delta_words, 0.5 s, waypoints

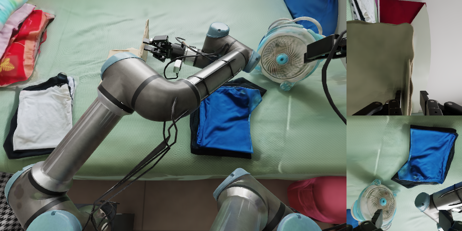R 331 337 304, -1 89 46, -100 -1 1, 88. L -130 596 633, -96 -14 24, 14 -99 -4, 33. Camera 802, -2 90 44, 100 3 0

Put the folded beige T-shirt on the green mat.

L right 1 down 3 tipaway 0 open 17
